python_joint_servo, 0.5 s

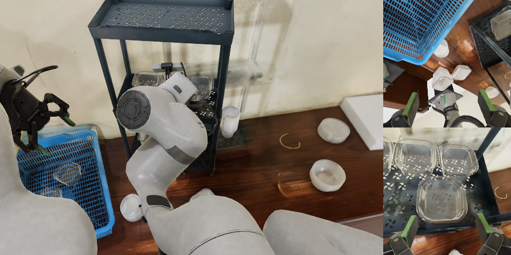R joints -28 -53 65 -145 9 142 43, 442 -82 360, 64 -35 -68, -29 -93 21, 90. L joints 52 -32 -37 -133 -37 89 -20, 381 258 359, -11 -40 -91, 77 -61 17, 91. Camera -117 -2 925, 64 -12 -76, -18 -98 0
right.servo_j([-0.497, -0.929, 1.131, -2.535, 0.154, 2.480, 0.755])
right.gripper.move(0.090)
left.servo_j([0.915, -0.567, -0.642, -2.325, -0.653, 1.550, -0.341])
left.gripper.move(0.091)

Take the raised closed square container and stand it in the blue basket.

right.servo_j([-0.629, -0.823, 1.184, -2.484, 0.123, 2.577, 0.733])
right.gripper.move(0.091)
left.servo_j([0.915, -0.567, -0.643, -2.325, -0.653, 1.552, -0.341])
